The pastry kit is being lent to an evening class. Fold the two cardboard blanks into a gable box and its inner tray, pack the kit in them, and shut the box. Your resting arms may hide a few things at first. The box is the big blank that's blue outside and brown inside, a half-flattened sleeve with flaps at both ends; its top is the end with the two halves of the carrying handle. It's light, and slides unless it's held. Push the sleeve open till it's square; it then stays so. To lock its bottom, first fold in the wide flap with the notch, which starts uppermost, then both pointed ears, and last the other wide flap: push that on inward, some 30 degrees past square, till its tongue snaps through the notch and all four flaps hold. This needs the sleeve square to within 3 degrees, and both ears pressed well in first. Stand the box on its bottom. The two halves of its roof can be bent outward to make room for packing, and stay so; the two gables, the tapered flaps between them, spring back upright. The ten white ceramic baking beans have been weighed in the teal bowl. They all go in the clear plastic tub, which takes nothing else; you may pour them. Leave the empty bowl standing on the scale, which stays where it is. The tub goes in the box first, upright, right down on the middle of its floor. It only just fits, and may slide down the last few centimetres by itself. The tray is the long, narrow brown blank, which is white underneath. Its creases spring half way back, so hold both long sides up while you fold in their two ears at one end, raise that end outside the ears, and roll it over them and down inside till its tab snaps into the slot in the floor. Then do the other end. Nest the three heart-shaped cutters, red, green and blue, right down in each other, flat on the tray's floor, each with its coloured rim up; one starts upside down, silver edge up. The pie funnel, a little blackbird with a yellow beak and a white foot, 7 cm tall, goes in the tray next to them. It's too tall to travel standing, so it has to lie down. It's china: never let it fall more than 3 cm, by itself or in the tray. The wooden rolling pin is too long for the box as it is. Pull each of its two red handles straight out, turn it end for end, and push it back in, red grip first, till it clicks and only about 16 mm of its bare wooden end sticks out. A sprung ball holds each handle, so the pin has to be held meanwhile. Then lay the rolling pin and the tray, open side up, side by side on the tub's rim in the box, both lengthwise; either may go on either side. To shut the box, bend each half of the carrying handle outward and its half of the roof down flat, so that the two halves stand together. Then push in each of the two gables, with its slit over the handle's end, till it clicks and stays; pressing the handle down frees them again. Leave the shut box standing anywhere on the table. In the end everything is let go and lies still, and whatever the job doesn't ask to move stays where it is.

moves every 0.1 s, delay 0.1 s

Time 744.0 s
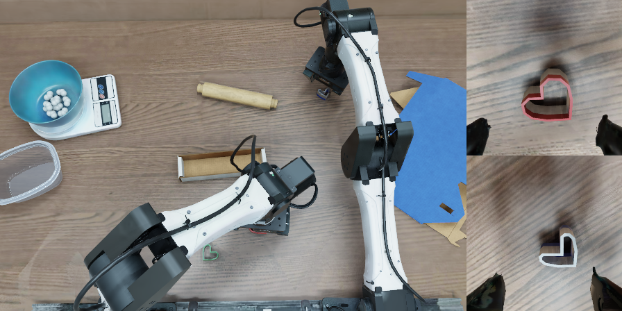C569 R551715378495600506583508445054 L507715293499600499599501488069

R506504501
R504503500
R502501501
hold
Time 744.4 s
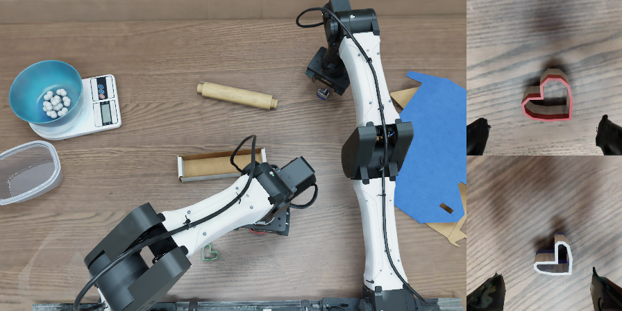C569 R552716379495600506582508444054 L507715293499600499599501488069

hold
hold
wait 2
R500506499498500500500 L499512496500499501500
R500512498496500500500 L498523493499497502500
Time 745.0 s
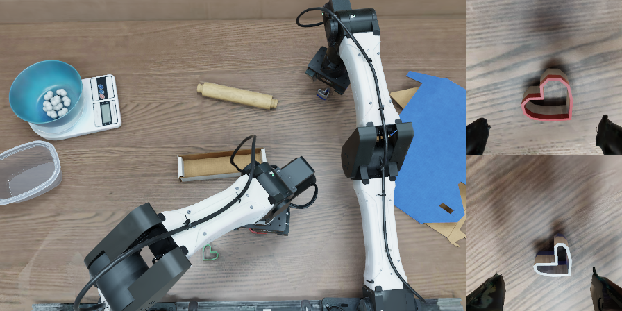C569 R552716379496600507582507444054 L507715293499600500599501488069

R500514498496500500500 L495525492498497503500
R500513498497500500500 L495520495498498503500
R499513500 L500510501501498500500
R500515501 L505505504502499498500
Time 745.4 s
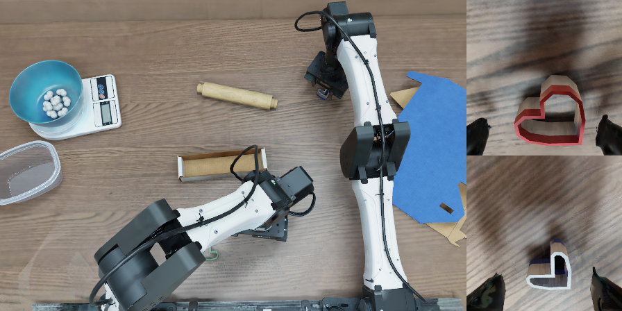C569 R552721378496600503582505443054 L506723291497600498599502489069

R500512500 L503502503
R499507501 L501501502
R499502502
R499501502
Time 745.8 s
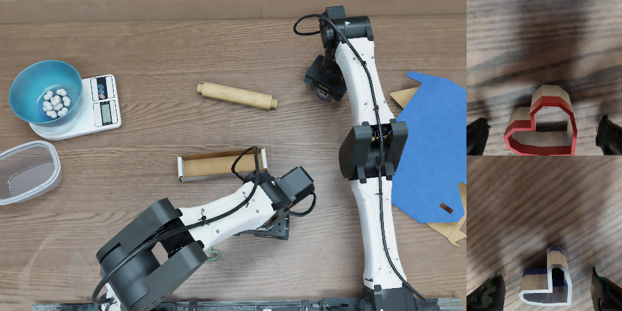C569 R552724378496600502582504443054 L507723292499600500599501489069

hold
R500496499
R500496499
R500496499
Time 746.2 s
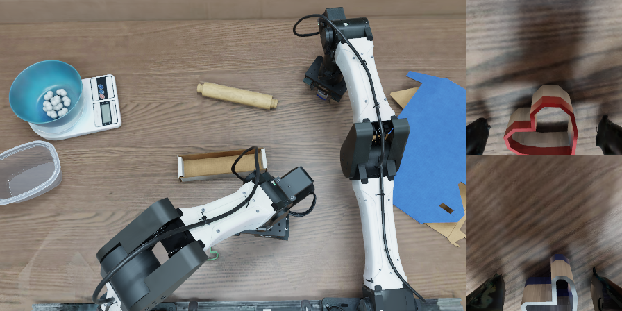C569 R552725378496600502582504443054 L507724292499600500599501490069

R500496500
R499496501
R499496501501500500495 L499500501501500500495
R499496501501500500495 L500500501501500500495
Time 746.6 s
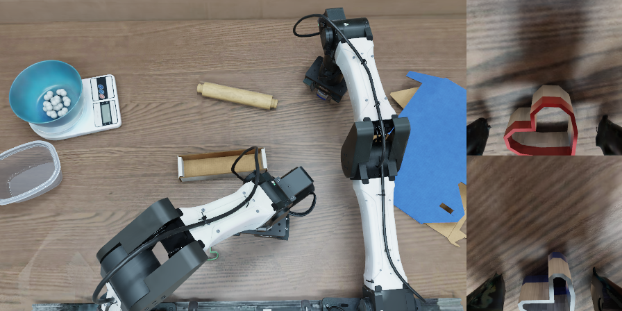C569 R552725378496600501582504443053 L507724292499600500599501490068

R499496501501500501490 L499500500500500500490
R499496502501500501490 L499500500500500500490
R499496502501500501490 L499500500500500500490
R499496502502500501490 L499500500500500500490
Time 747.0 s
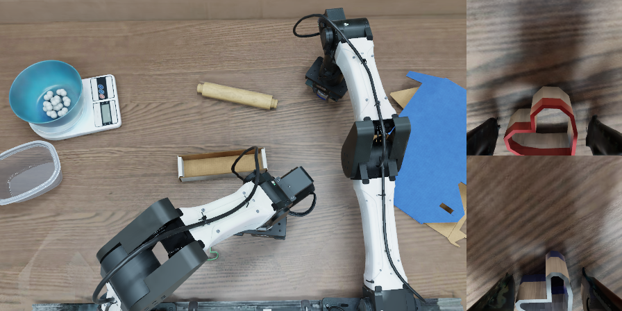C569 R553725377497600501582503443040 L507724292499600500599501490054

R499496503502500501490 L499500500500500500490
R499496500501500501490 L499500500500500500490
R500498499500500500490 L500500500500500500490
R500498499500500500491 L500499500500500500491
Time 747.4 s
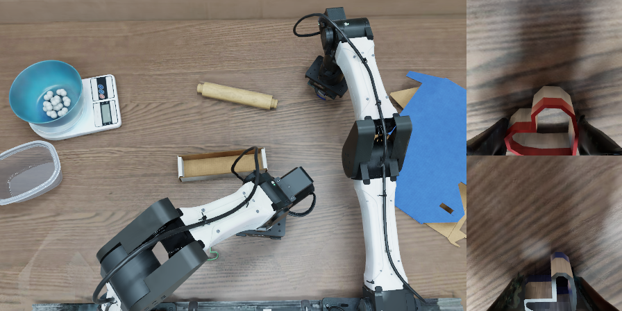C569 R552725378496600502582505443028 L507724292499600500599501490041

R500498500500500500495 L500499500500500500492
R500498500500500500495 L500499500500500500495
R500498501500500500495 L500499500500500500505
R501477497504501503505 L501477502501500499500
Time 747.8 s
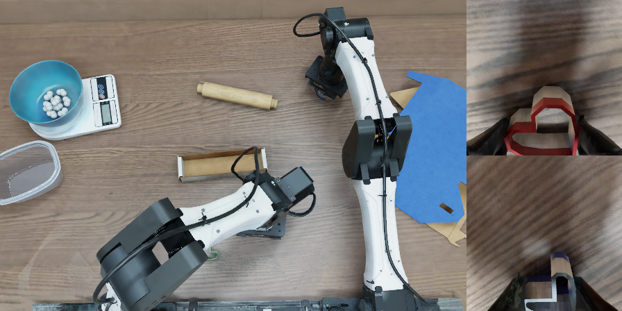C569 R552725378496600502582505443028 L507724292499600500599501490040

R503458494507502506500 L503455505
R501458481507502512500 L502452521502497497500
R498463478509502516500 L504457539505495493500
R495482477504501515500 L498472536504496495500
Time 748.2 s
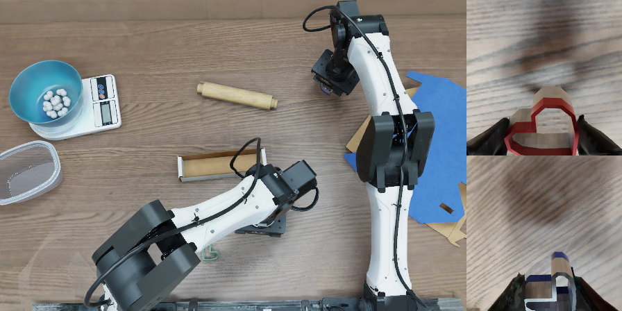C569 R553713376489599512580516443028 L506716293496600498600504492040

R491496474500500515500 L493483535502497497500
R489502475501500516500 L493489538502498498500
R490499474501500516500 L492494540502498498500
R490490476503501517500 L488499541500497499500
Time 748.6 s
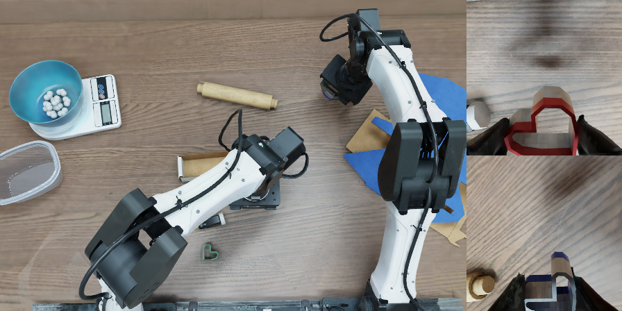C569 R552708368475595518576531443028 L503711305499600500600501500040

R490487477504501518500 L488499541500497500500
R489489477503501518500 L490498540500498499500
R489490475503501519500 L490497540501498499500
R488490474504501520500 L489496542501498499500
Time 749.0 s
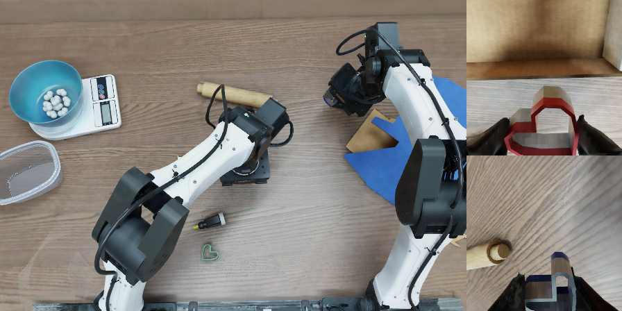C569 R550702362460588525568547444028 L498712318499600500600501506040

R488492476502500518500 L491496536
R487489474503500520500 L495497523
R486487472505500522500 L499497510
R486485466505501525500 L502497504
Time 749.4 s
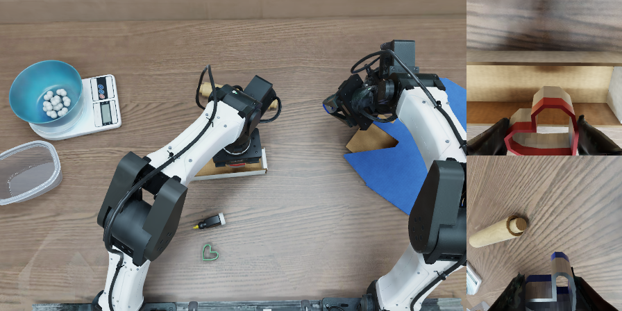C569 R548698355446577533557563447028 L495712327499600500600501510040

R485482466505501526500 L503497504
R484482465504500527500 L503497504
R484483464504500527500 L502497504
R485483464503499528500 L502498503
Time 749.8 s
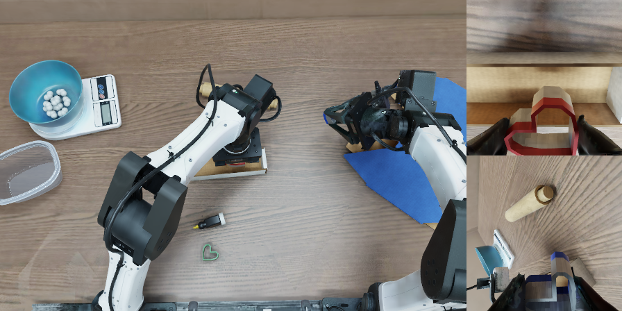C569 R545690346431558543539580455028 L495711328499600500600501508040

R485483463503499528500 L501499501
R485483463502499528500
R484484461501498529500
R488492472496498522500
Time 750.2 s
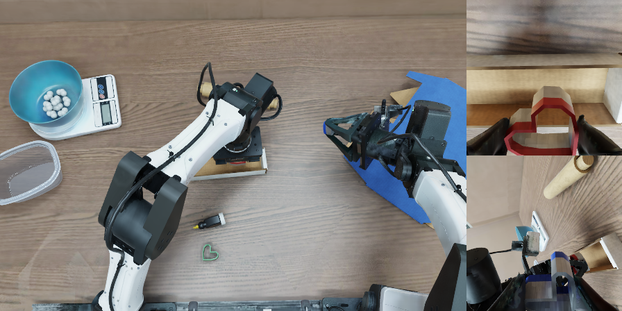C569 R542682336420533551518593468028 L495711328500600501600500507040

R488497472492497521500
R489499475493497519500
R490499474493498519500
R492500478492498517500
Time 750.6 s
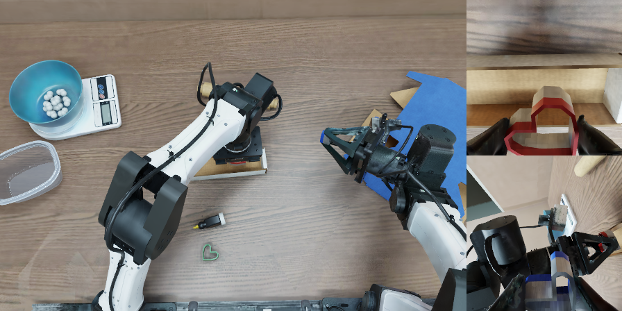C569 R539676329415514551501597475028 L495711328500600501600500507040

R494502482490498515500
R496504486490499513500
R497504489491499511500
R498505491491499510500
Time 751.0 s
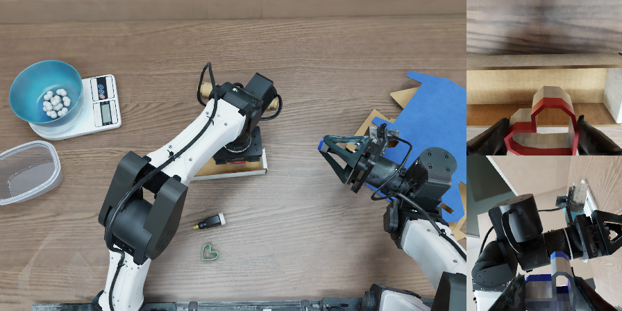C569 R537673324414502550489597477028 L495711328500600501600500507040

R499506492492500509500
R499509493492500508500
R499512495490500507500
R500515498489500506500
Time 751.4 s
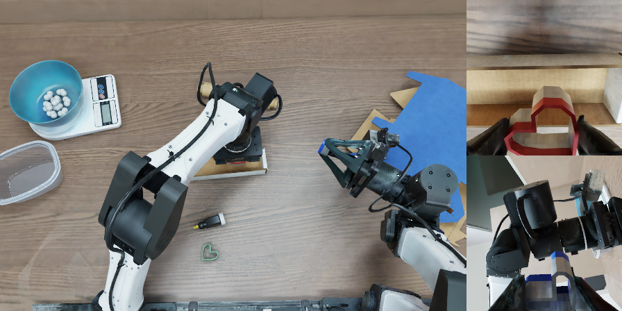C569 R537669321414495550483596480028 L495711328500600501600500507040

R500514500491500504500
R501515502492500502500
R501514501493500502500
R500514501494500501500
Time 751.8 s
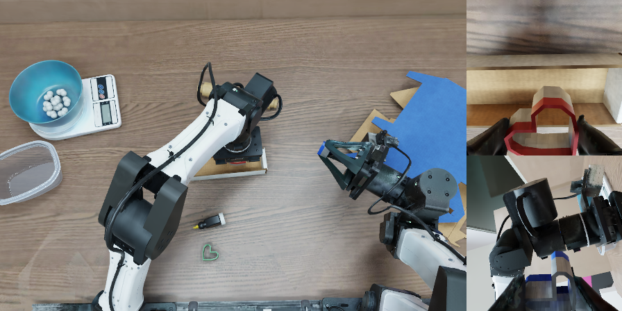C569 R537669320414494550480595477028 L495711328500600501600500507040

R501514502494500501500
R500511501496500501500
R500507500
R500503500
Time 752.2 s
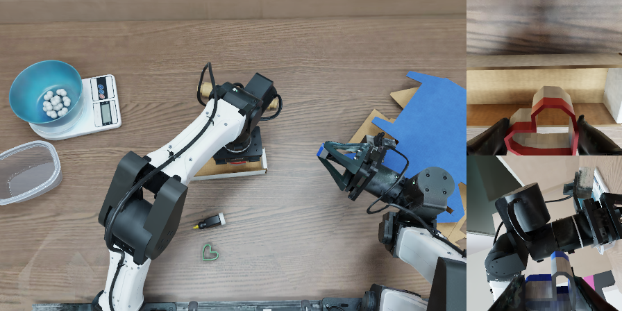C569 R537672321414495550479594472028 L495711328500600501600500507040

hold
hold
hold
hold
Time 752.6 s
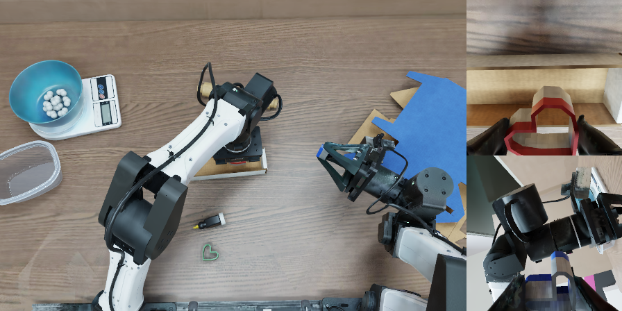C569 R537673321414495550478593472028 L495711328500600501600500507040

L501506498497499501500
L502512496495499501500
L502511497496499501500
L502506497
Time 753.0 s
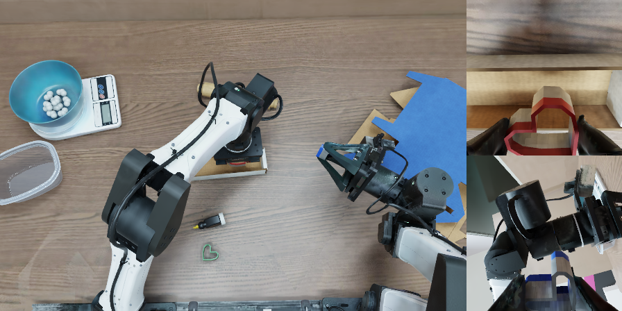C569 R537673321414495550478593472028 L495713328498600498600502507040

L502500499
L502499501
L500510498499499500500
L499520495497499501500
L497526493497499502500
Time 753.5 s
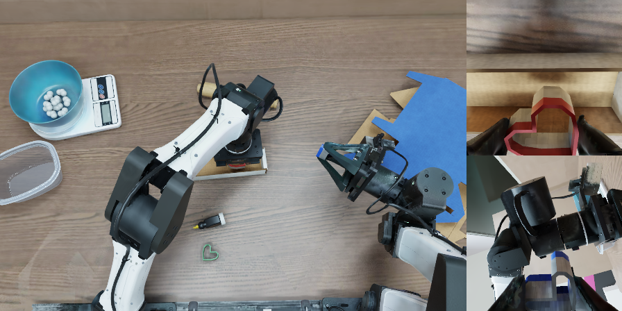C569 R537673321414495550478593472028 L495714327498600496600503507040

L496529492497499502500
L498522495498499501500
L500516499500499500500
L500511498
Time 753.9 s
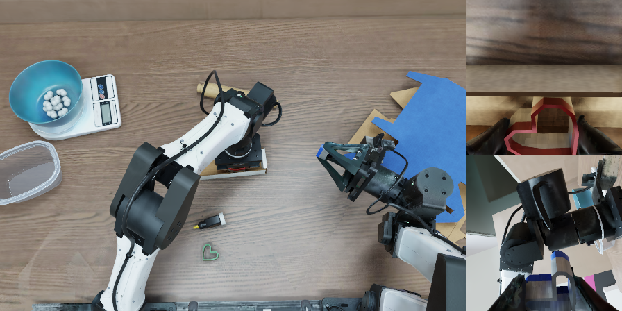C569 R537673321414495550478593472028 L495720328497600496600503507040

L498509495
L497508494
L497507495
L497507495
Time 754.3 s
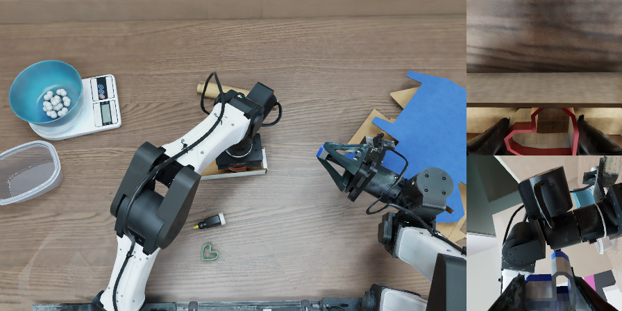C569 R537673321414495550478593472028 L495721328498600497600502508040

L497506495
L499503497
hold
L500501500500500500514
